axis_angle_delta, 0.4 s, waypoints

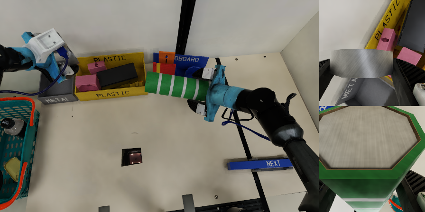R 409 -203 159, 61 41 -68, -79 26 -56, 68. L 563 211 193, 60 -31 -74, -77 -48 -42, 74. Camera 114 -36 706, 41 -7 -91, -13 -99 2

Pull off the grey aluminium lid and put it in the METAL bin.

right gripper: 2.9
left position: 1.3 10.2 -6.7; rotation: -0.36 0.37 0.86 24.4; gripper: 3.3
